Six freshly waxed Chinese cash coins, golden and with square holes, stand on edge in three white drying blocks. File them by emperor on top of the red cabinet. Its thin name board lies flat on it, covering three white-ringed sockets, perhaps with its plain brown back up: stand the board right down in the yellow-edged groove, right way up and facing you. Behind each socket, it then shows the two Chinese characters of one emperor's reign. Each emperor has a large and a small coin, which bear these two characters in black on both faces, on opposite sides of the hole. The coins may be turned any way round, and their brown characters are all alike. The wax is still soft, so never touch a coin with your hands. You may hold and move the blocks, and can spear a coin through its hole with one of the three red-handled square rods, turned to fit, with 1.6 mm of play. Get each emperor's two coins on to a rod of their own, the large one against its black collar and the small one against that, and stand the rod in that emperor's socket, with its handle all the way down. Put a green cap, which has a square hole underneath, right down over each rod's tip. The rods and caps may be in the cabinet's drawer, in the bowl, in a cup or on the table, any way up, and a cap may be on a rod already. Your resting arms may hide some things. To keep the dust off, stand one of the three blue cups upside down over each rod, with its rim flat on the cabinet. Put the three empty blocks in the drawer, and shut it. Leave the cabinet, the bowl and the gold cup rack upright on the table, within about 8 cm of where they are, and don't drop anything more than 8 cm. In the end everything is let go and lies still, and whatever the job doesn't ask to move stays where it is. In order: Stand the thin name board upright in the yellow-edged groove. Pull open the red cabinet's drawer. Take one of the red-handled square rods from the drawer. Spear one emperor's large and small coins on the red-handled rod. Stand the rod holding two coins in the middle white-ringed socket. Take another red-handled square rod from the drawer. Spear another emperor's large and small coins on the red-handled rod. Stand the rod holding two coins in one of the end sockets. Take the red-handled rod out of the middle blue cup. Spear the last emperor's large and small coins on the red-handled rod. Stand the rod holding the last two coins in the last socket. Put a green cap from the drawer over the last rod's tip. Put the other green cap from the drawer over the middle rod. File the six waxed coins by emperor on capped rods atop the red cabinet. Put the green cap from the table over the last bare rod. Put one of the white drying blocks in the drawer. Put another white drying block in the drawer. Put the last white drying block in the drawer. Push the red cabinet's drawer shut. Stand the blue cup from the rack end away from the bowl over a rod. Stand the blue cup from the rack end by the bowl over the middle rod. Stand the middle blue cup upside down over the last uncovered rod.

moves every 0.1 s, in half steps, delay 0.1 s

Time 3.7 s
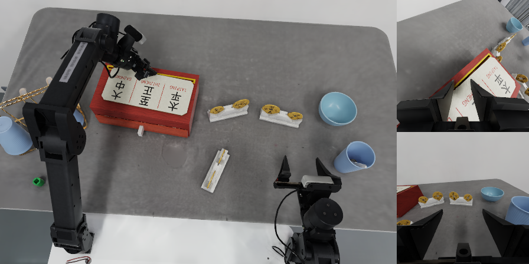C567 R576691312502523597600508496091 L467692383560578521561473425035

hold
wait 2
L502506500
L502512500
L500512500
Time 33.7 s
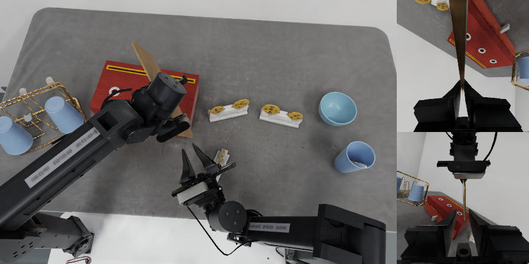C567 R497667310457490590585462536028 L477652345496562578416540464005

L494508500498500506496
L496506498
L498504500
L498502500
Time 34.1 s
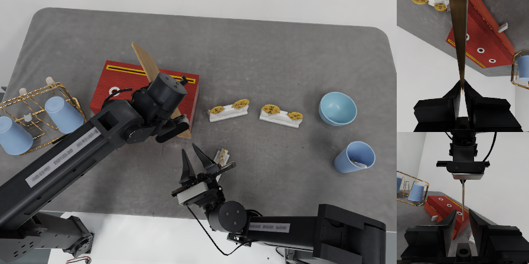C567 R497667310457490590585462536028 L476652345494563578415538463005

hold
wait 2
R489494521498500500500
R480488539494498500500
R482490531
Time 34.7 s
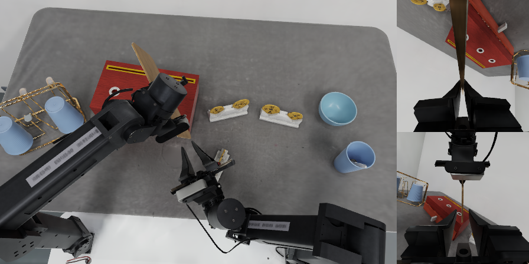C567 R495666315457492590585462537028 L476653345494563577415537463005

R482496527
R484496529
R484496529
R487496523
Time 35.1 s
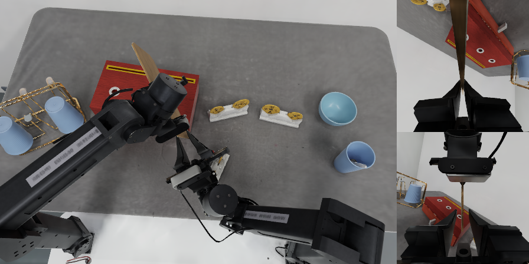C567 R493665320457493590584462538028 L476653345494563577415537463005

R491496513
R493496512
R493496514
R493496514
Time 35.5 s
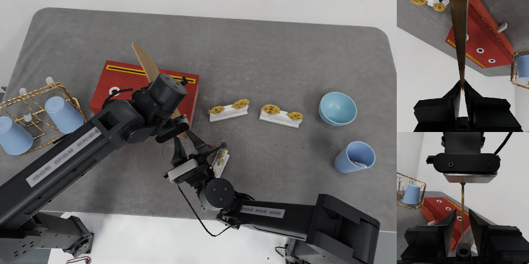C567 R491665322456493590584462538028 L476653345494563577415537463005

R493496514
R491496513
R493496512
R498496506500500500472
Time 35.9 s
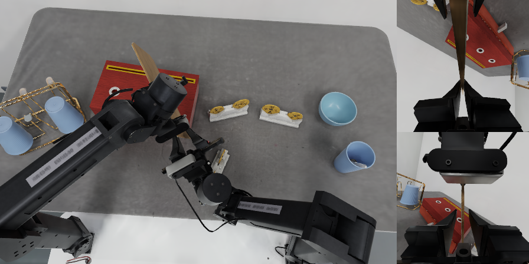C567 R490665325456493590584462538028 L476653345494563577415537463005

R500498502500500500472
R498496500502500500486
R500496500
R500494500
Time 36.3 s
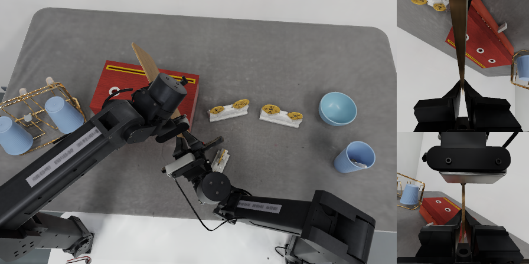C567 R490665325456493590584462538005 L476652345494563577415537463005

R500496500
R500496500
R500496500
R498496500
R500496500
hold
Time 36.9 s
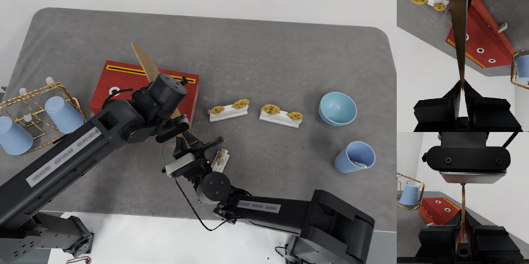C567 R490665325456493590584462538005 L476652345494563578415538463005

hold
L500502500500500500522
L500502500500500500522
L500502500500500500516
hold
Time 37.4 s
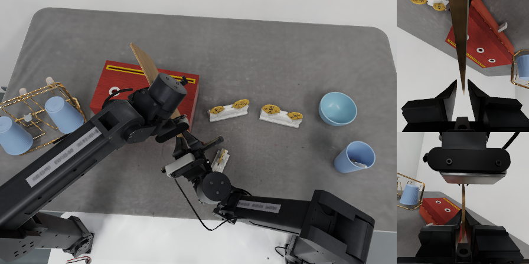C567 R490665325456493589584461538005 L476652345494563578415537463025

hold
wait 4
L501482476
L503464454
L495456446
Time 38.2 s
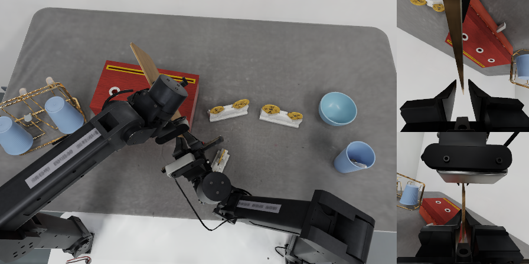C567 R490665325456493590584462538005 L477648340495562578414537465025

L487460451
L468478468
L451490485
R494502526494490506496 L442498496
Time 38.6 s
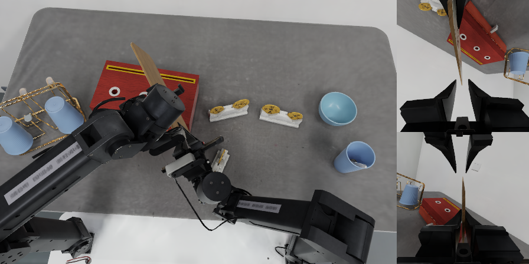C567 R490665325456493590584462538005 L471644334494562578415538463025

R491504552487478509496 L444502499
R486506563483468509496 L468502500
R482510559483464509496 L492502500
R479512555483464509496 L504504500
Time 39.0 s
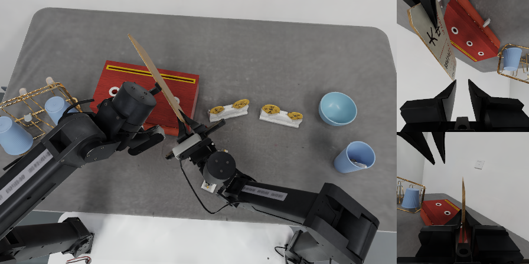C567 R489665338442496582579473555005 L464643334493562578415538463025

R479514557483464509496 L504502500
R481514557481464509496 L504502500
R482512557481464509496 L504502500
R483512555481466509496
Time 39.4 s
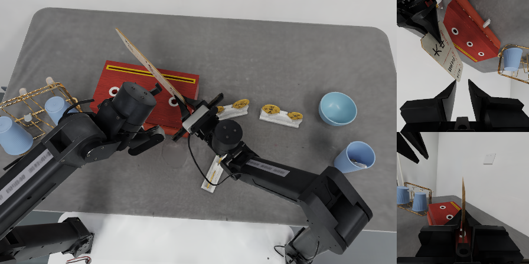C567 R487666351427499569568484572005 L464644334494563578415537463025

R483512555481466511496
R485516555483464509496
R489518553486464507496
R495524550488464505496
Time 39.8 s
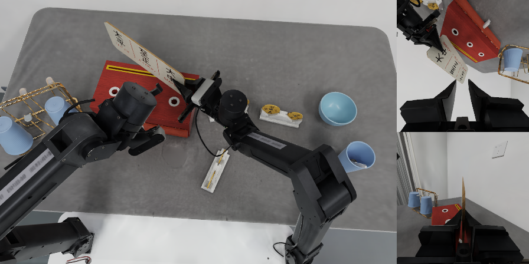C567 R486667362416499555555495584005 L464644334494563578415537463025

R499528548490462503496
R503534542492462500496
R506534532494466498496
R505532522496472498496
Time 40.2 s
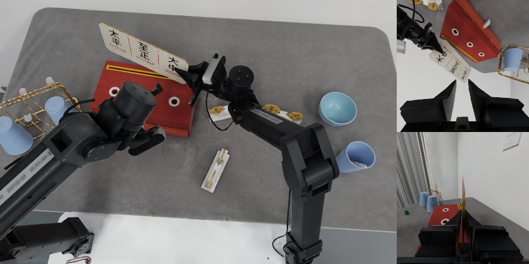C567 R487670371407499536536499593005 L464644334494563578415537463025

R502524508496482498496
R502522508496486498496
R501518512498486498496
R505522514496488498496
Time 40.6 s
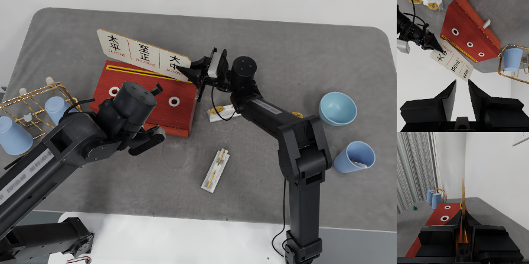C567 R488672374403499525525498597005 L464644334494563578415537463025

R505524512494490498496
R501522510496488498496
R501522510496488498496
R503524510496490498496
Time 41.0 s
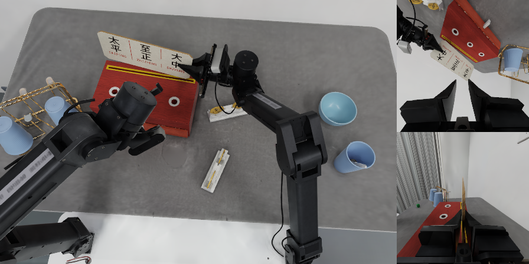C567 R489674376402499520520498598005 L464644334494563578415537463025

R502522506494492498496
R500518502494496498496
R498514500
R498514500
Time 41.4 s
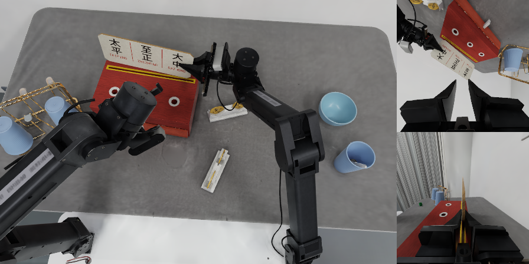C567 R489675377401499517517498599005 L464644334494563578415537463025

R500512500
R498512500
R498512500
R500508500
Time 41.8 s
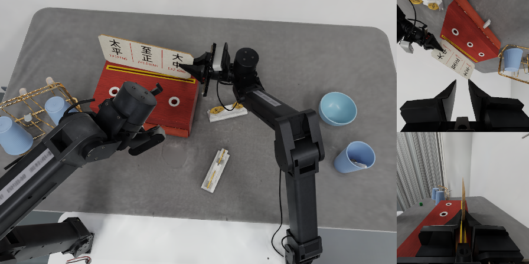C567 R489676377401500517517500599005 L464644334494563578415537463025

hold
hold
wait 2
R500506502500500498496
R498510506500500494496
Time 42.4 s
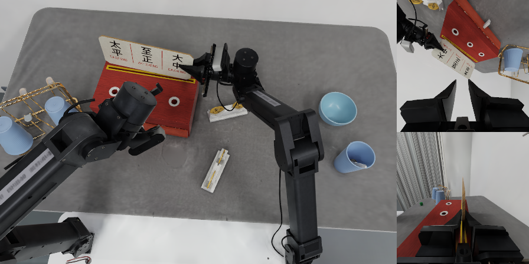C567 R489676377401500517517501599005 L464644334494563578415537463025

R500514504
R500516502
R500514500
R500514500
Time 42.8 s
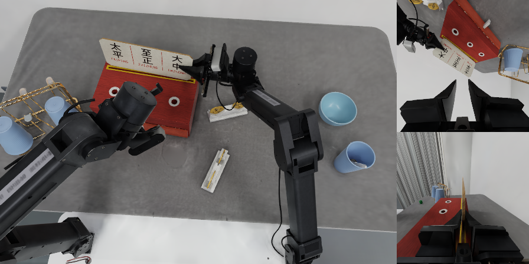C567 R489679378401503516516500599005 L464644334494563578415537463025

R502516502
R500512500
R502512500
R502512502
